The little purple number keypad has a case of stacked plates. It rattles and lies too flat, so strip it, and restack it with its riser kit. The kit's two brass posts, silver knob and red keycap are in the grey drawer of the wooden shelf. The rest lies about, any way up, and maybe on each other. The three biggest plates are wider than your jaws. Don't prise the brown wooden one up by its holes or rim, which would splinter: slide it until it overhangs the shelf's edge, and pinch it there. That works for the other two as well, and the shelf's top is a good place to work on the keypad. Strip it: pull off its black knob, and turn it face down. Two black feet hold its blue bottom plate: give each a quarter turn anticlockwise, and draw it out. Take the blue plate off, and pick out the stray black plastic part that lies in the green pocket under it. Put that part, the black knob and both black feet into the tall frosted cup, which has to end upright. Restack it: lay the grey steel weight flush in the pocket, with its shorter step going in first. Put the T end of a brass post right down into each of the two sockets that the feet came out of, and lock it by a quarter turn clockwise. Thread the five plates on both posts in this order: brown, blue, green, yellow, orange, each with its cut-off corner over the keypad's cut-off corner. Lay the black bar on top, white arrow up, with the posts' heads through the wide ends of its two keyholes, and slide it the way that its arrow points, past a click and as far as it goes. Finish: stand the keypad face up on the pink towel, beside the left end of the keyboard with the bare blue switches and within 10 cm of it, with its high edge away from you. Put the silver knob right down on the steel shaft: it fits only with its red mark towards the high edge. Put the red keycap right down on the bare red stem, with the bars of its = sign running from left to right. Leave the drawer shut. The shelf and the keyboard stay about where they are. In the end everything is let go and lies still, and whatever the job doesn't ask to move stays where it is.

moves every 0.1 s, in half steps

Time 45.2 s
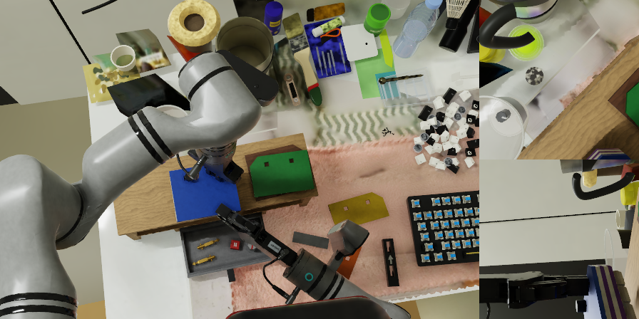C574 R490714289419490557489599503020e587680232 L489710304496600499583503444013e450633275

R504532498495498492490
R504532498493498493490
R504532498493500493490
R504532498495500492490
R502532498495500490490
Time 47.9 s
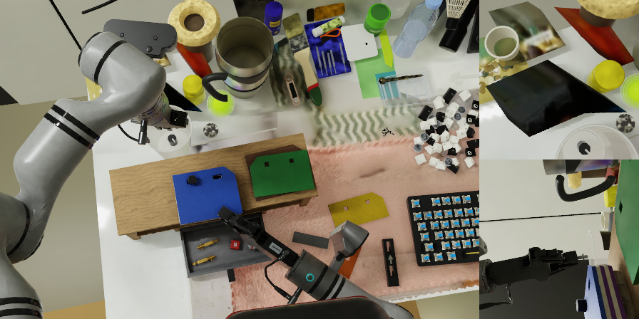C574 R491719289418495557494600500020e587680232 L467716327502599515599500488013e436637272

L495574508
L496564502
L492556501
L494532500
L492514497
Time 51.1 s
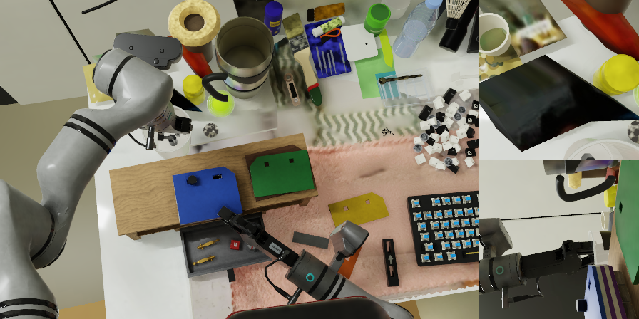C574 R491719289418495557494600500020e587680232 L468728328502599514599499488025e440642271

L492504499
L494504498
L496502498
L496502498
L496502498
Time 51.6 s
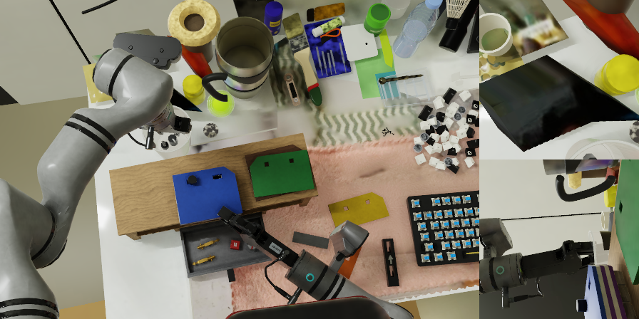C574 R491719289418495557494600500020e587680232 L468728329502599514599500488025e440642271

L496486494
L493470493
L491450493
L491436493
L495432486498502500500
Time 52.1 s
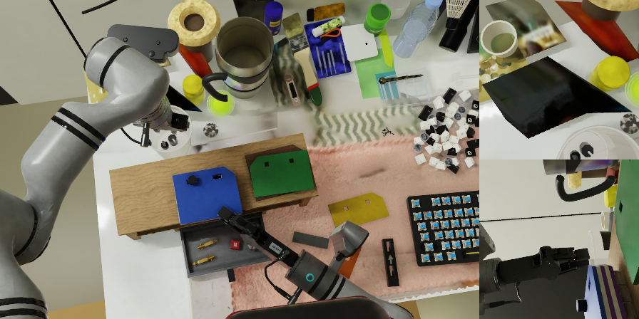C574 R491719289418495557494600500020e587680232 L467717326502599513599500488025e436638272

L496432480498506502500
L502436456497516506500
L509438435495526506500
L511446419491532507500
L509452413489534509500
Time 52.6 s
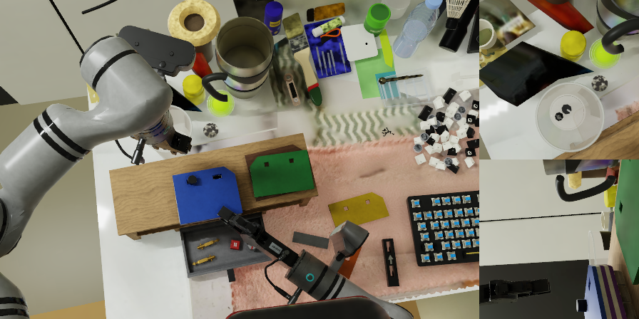C574 R491719289418495557494600500020e587680232 L470701311499600508594503467025e432632272

L513466409489536509500
L515476412491536507500
L510492431492528505500
L506502449494520504500
L500506472496510502500
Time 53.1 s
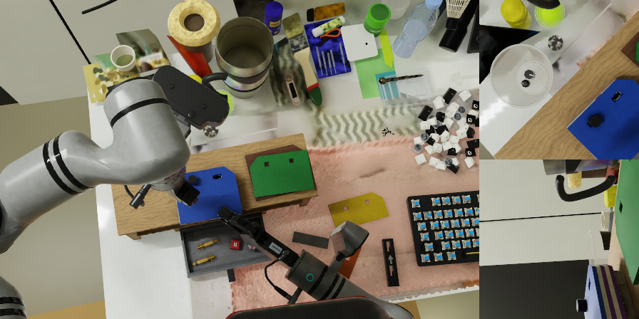C574 R491719289418495557494600500020e587680232 L474697293496600502583504444025e431631272

L499504490
L496502498
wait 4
L505516512
L512530521
L523548534496500498500
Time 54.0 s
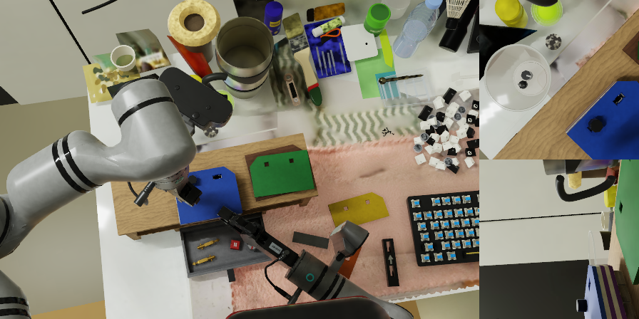C574 R491719289418495557494600500020e587680232 L475702295496600500582504443025e433633272

L530558544
L525556534498498498500
L520550520
L509540509
L504532502
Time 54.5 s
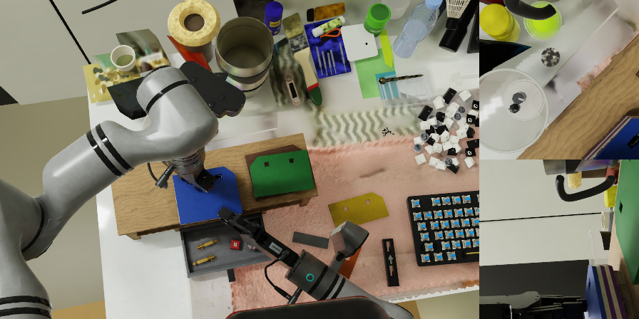C574 R491719289418495557494600500020e587680232 L479714302497600499583502444025e439637273

L500518500
L500508500
hold
hold
hold
L500504500500500500474
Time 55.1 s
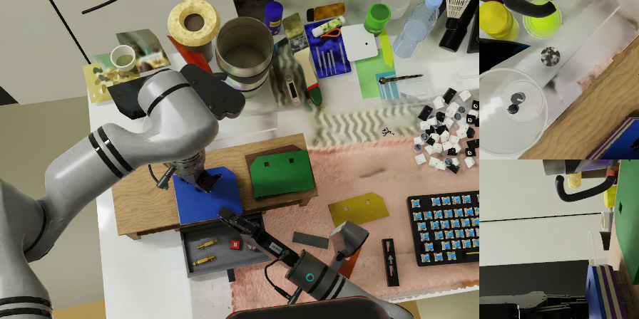C574 R491719289418495557494600500020e587680232 L479716302497600499583502444019e439638272

L500504500500500500474
L500502500500500500486
L500502500500500500487
L500502500500500500487
L500500500500500500487
L500500500500494500490
L500500500500486500490
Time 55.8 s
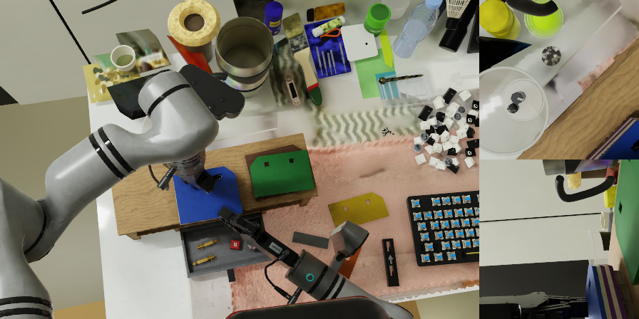C574 R491719289418495557494600500020e587680232 L479716302497600499584502446013e439638272

L500500500500478500490
L500500500500472500490
L500500500500458500490
L500500500502448500490
L500500500502438500490
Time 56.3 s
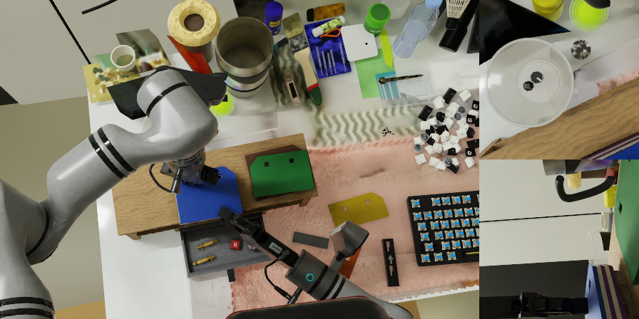C574 R491719289418495557494600500020e587680232 L479716302498600499598502482013e440640272

L498500500502432502490
L498500500502432502490
L500500500502432502490
L498500500502430502490
L498500500502430500490
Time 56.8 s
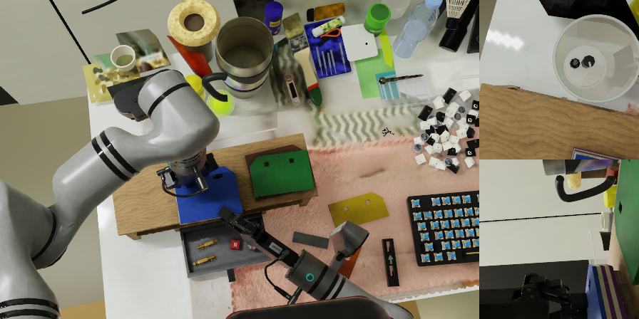C574 R491719289418495557494600500020e587680232 L479716302498600499588503547013e441643271

L498500498502438500490e509522493
L498500498500444502490e511522493
L498500498500456502490
L500500500500468502490
L498500498500478500490
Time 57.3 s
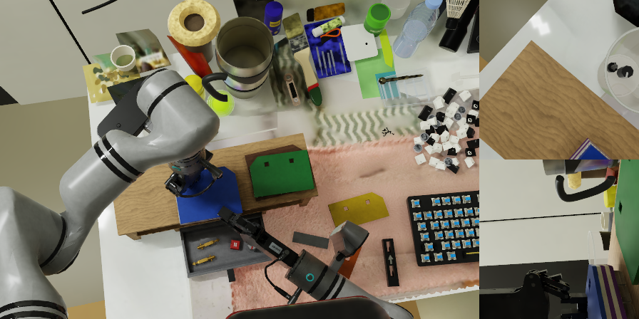C574 R491719289418495557494600500020e587680232 L479716302498600499562502578013e443646270

L498500498500484500490
L498500498500490500490
L498498498
L500486500
L500474500
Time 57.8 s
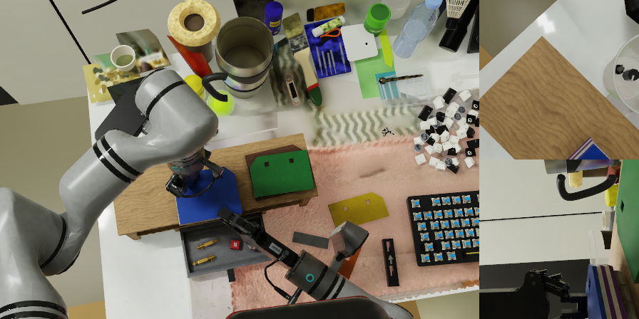C574 R491718289418494557493600500020e587680232 L479715302498600498556503583013e443646270

L500466500
R500508500 L500464500
R502512502 L502476502
L502490502
L500496500
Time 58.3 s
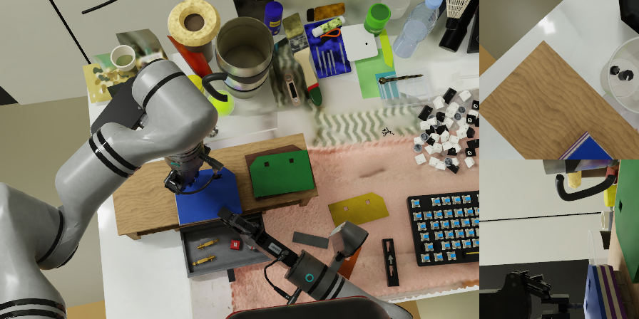C574 R491719289418495557494600500020e586680232 L479710302498600499556502583013e443643271

L500496500
L500496500
L500496502
L500496502
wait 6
L500484500
L500470500500502500490
L493460515502518500490
L486456527504534500490
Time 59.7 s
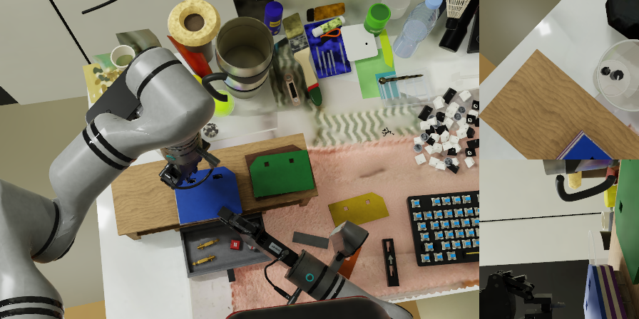C574 R491719289418495557494600500020e586680232 L478704304498600499564502577013e442639273

L477458542508548499490
L474464548510558499490e472454506
L470482553510562499490e472462502
L469494557510564501490
L469520557510566503490
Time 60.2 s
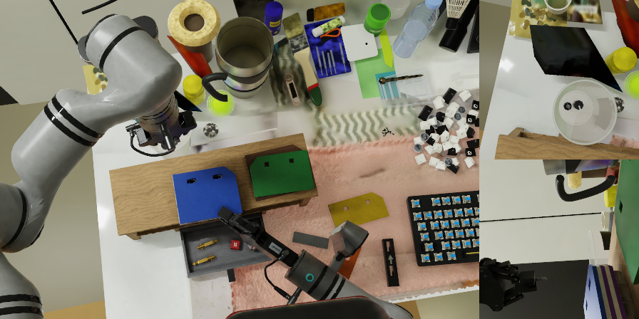C574 R491719289418495557494600500020e586680232 L472699316500600508596498528013e437632273

L469538557510568503490
L472556546508556503490
L475566538508544503490
L488572521504524504490
L497570510
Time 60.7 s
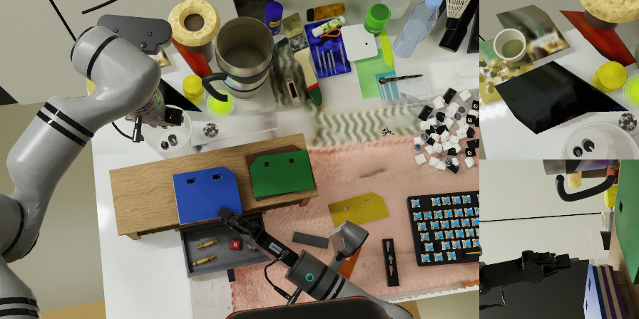C574 R491719289418495557494600500020e586680232 L466713327501599514599501488013e435636272

L505568508
L504570506
L504560504
L502548502
L502526502
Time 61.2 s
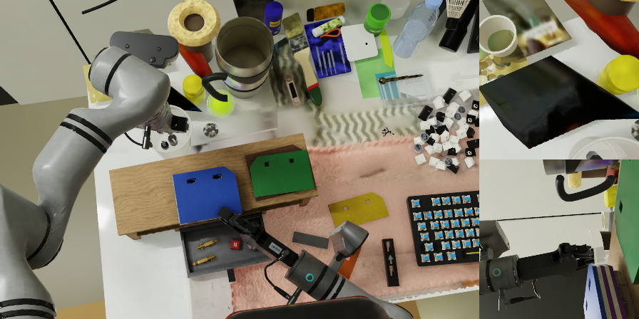C574 R491719289418495557494600500020e586680232 L466727328501599514599500488013e439642271

L502510500
L502504500
hold
hold
R500500500500500500514 L500502500500500500514
R500500500500500500510 L500502500500500500514
